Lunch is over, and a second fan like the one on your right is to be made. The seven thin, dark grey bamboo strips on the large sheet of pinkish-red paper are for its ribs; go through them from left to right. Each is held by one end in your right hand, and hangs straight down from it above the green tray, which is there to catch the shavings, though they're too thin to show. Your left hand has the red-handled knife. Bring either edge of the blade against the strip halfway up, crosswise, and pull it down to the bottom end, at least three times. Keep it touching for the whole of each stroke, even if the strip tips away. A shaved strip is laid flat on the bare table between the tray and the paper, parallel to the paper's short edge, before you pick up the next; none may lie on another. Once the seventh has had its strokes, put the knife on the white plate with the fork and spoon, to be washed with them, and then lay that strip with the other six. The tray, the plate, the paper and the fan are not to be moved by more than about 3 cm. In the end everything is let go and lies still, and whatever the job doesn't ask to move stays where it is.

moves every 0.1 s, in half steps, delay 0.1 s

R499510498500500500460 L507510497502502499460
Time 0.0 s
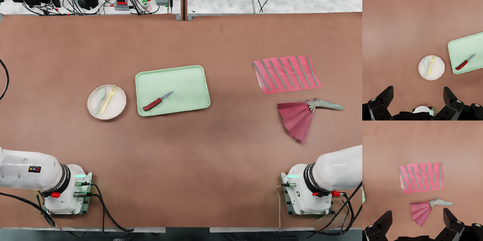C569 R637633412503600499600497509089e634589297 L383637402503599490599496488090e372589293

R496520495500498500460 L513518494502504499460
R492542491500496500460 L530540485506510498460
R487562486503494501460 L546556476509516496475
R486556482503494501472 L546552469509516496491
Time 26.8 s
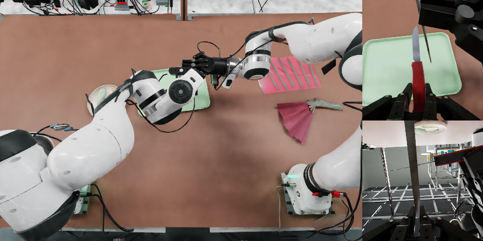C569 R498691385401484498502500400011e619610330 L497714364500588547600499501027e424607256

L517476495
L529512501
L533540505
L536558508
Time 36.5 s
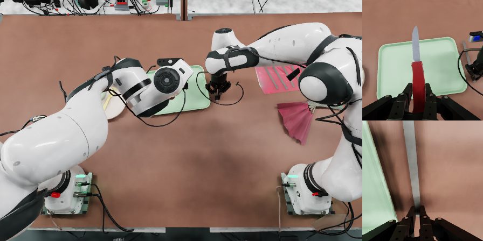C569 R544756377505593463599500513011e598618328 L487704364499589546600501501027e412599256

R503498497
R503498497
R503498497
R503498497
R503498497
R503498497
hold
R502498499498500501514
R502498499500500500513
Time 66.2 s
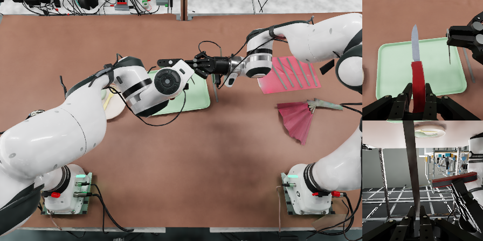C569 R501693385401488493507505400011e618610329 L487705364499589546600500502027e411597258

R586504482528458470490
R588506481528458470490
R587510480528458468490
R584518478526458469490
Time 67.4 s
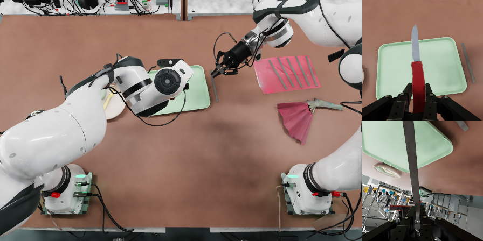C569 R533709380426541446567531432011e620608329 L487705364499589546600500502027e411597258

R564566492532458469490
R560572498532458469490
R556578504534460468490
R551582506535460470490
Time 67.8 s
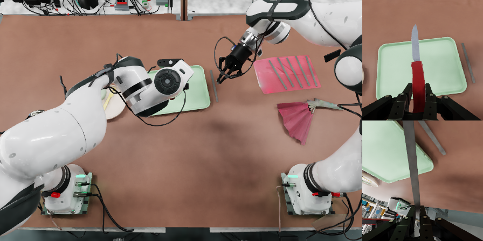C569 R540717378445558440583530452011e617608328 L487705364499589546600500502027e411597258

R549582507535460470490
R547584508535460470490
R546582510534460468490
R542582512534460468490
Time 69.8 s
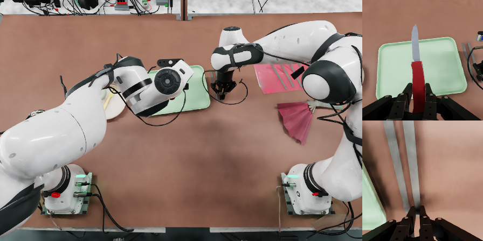C569 R550755377502591459599503512011e600616328 L487705364499589546600500502027e411597258

R521500513506498493490
R521500513506498493490
R521500513506498493490
R517498510507500495490
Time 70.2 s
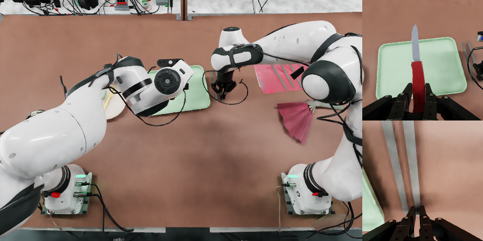C569 R551756377503592460599502514011e600616328 L487705364499589546600500502027e411597258

R511498506505502496490
R506496499
R503496497
R502494495
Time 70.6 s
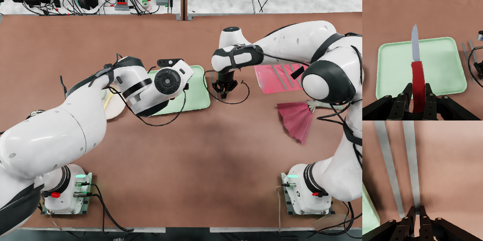C569 R552756379505592462599500514011e600616328 L487705364499589546600500502027e411597258

R500494496
R500494496
R501494497
R499494498
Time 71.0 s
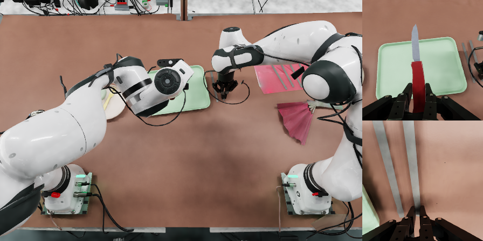C569 R552756379505592462599500513011e600616328 L487705364499589546600500502027e411597258

R499496498
hold
hold
R497502499500500500514
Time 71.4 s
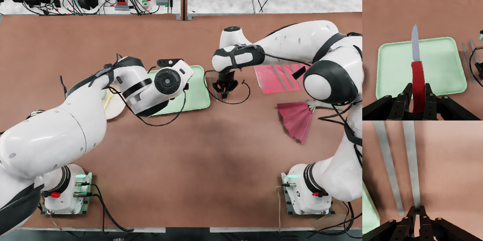C569 R553755378505592462599500513011e601615327 L487705364499589546600500502027e411597258

R497504499500500500513
R498504501500500500513
R498504501500500500505
R501492502
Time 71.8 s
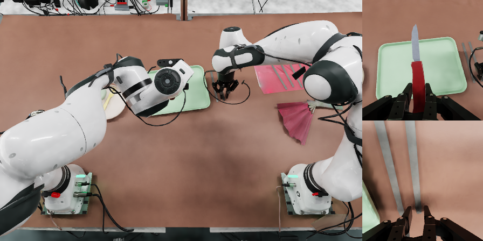C569 R552755378505592462599500513025e601615327 L487705364499589546600500502027e411597258

R503482501
R521462504503498501500
R542442506505496502500
R569440507508494503500
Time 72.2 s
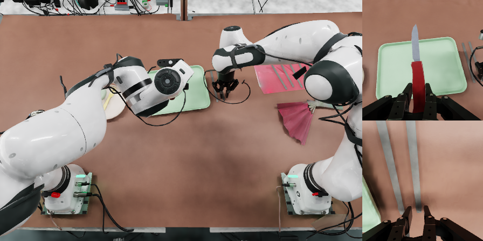C569 R553754379505593463599500514025e601614326 L487705364499589546600500502027e411597258

R594442509509494505500
R606450508509492505500
R583468505507492506500
R582478503507492506500
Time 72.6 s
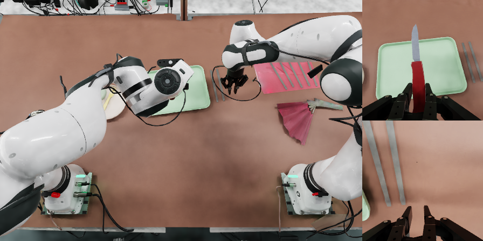C569 R564746381506595468599499515025e607607322 L487705364499589546600500502027e411597258

R583484505509490505500
R594486509511488504500
R579488507509490505500
R584486507509490505500
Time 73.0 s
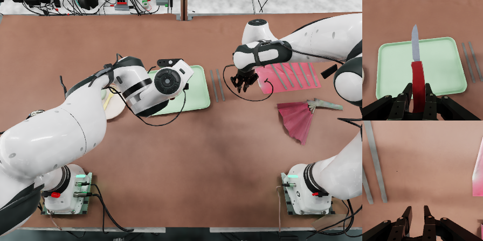C569 R575744382506596473598499517025e612602318 L487705364499589546600500502027e411597258

R589488509509490507500
R599488511511488506500
R582490508509490505500
R585490509509490505500
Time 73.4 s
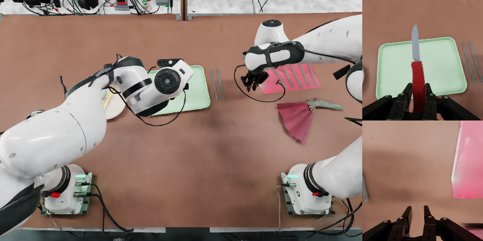C569 R587744384505597478598500520025e616599315 L487705364499589546600500502027e411597258

R587492510509490505500
R597494512511488504500
R583494510509490505500
R585496509509490505500
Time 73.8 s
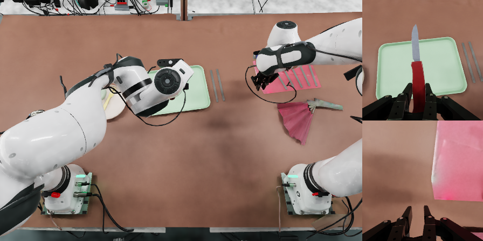C569 R599744385504598483597500523025e620597313 L487705364499589546600500502027e411597258

R587496510509490505500
R597498512511490504500
R583498510509490505500
R585500511511490504500
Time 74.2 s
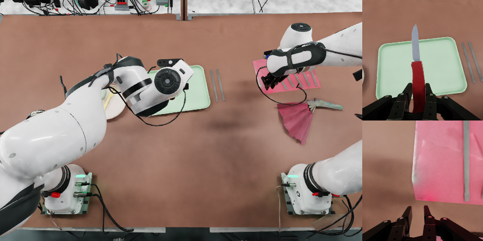C569 R610745387503599487596500526025e624595312 L487705364499589546600500502027e411597258

R587502510511490504500
R593502512511490504500
R582502508508492503500
R576502508508492503500
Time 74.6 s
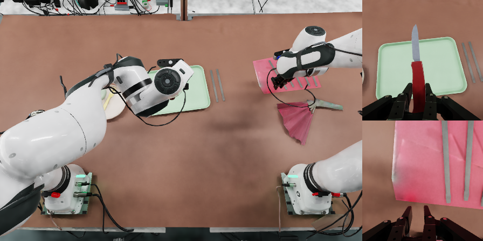C569 R622746388502600493596500529025e627595312 L487705364499589546600500502027e411597258

R563502510508492503500
R556502508506492504500
R549502507506494504500
R543502508504494505500
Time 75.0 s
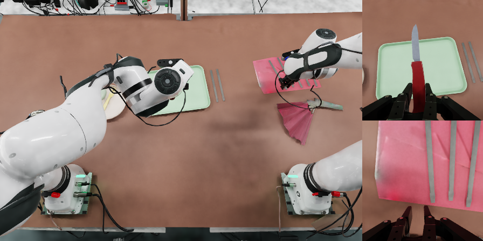C569 R631747389502600496595499532025e630595312 L487705364499589546600500502027e411597258

R535502506504496505500
R527502506
R524502505
R523504507
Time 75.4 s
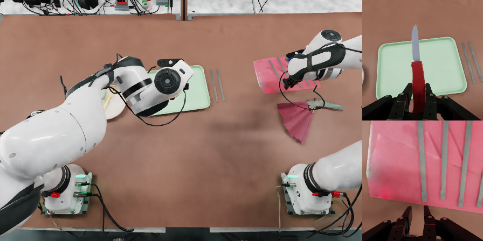C569 R635748389502600498594499534025e631595312 L487705364499589546600500502027e411597258

R525504507502498506500
R527506508504498505500
R523506507
R518506505
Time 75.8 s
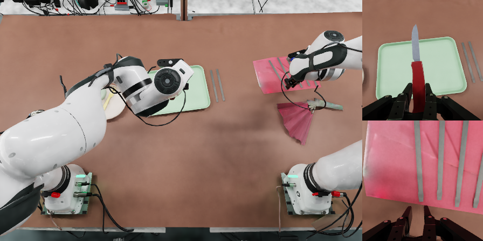C569 R637748390502600499594498534025e632595312 L487705364499589546600500502027e411597258

R513506505
R509504507
R509504507
R509504507
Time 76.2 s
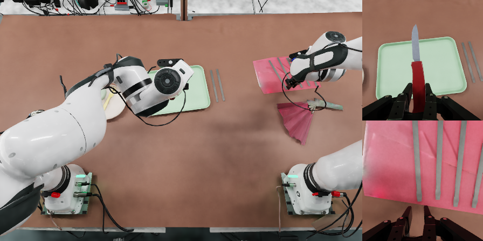C569 R638748390501600500594499534025e632595312 L487705364499589546600500502027e411597258

R509504505
R505504507
R501504506
R498504505
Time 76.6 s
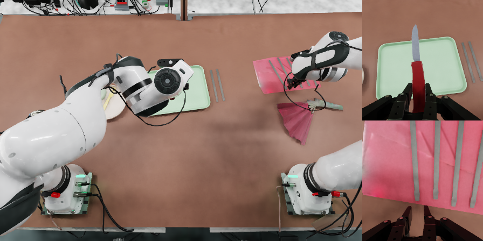C569 R639748390500600500594500534025e632595312 L487705364499589546600500502027e411597258

R498504505
R498504505
R498502505
R497500503
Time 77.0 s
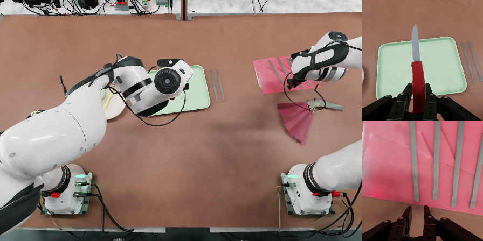C569 R639749390500600500594500534025e632595313 L487705364499589546600500502027e411597258

hold
hold
R497498497
R497498497
R497498497
R497498497
R497498497
R497498497
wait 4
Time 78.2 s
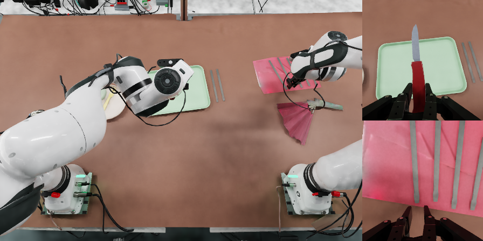C569 R639749391500600500594500535025e632596314 L487705364499589546600500502027e411597258

R495506504
R491514510
R488524518
R488532523499502498500
R490536528
R493534529
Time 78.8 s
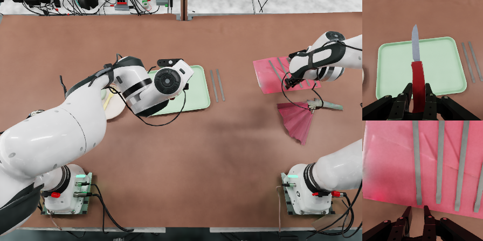C569 R637750391500600500594501535025e632596315 L487705364499589546600500502027e411597258

R496532526
R498530520
R499530518
R500524515
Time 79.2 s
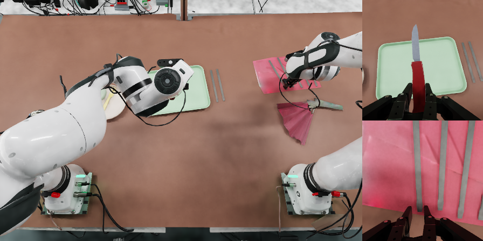C569 R637754393500600499593500536025e631599319 L487705364499589546600500502027e411597258

R499522513
R499520513
R501516513
R501514513
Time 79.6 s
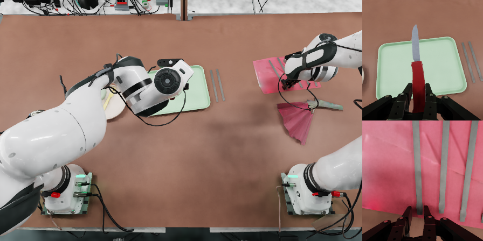C569 R636756393500600499594500535025e631600320 L487705364499589546600500502027e411597258

R501512513
R501510513
R501508513
R501508513
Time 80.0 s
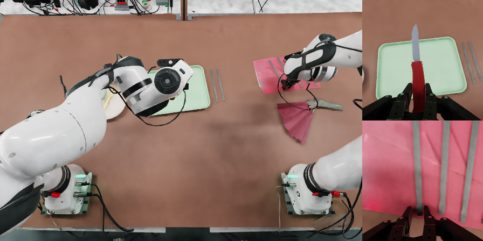C569 R636756394500600499594500535025e630600321 L487705364499589546600500502027e411597258

R502508510
R501508506
R502504504
hold
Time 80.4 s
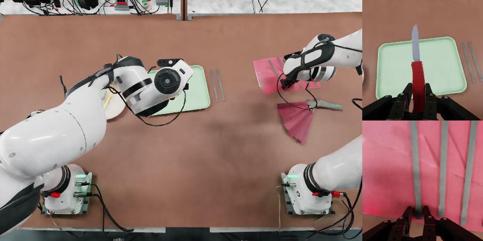C569 R636757395501600500594500534025e630601322 L487705364499589546600500502027e411597258

hold
hold
hold
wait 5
R501500497501498497475
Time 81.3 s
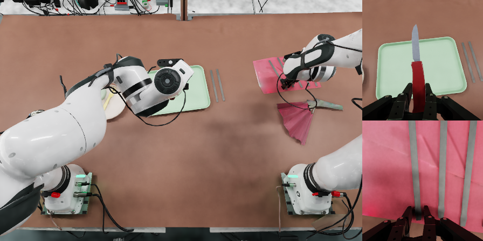C569 R636757395500600500594500533025e630601322 L487705364499589546600500502027e411597258

R501500497501498497475
R501500497501498497476
R501502497499498498488
R501500497499498498488
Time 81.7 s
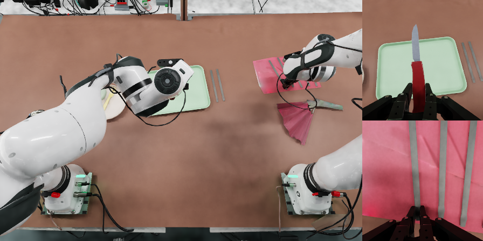C569 R636757395500600500594499534011e630601322 L487705364499589546600500502027e411597258

R501500497499500498488
R501480497
R498462496
R489426494490510507490
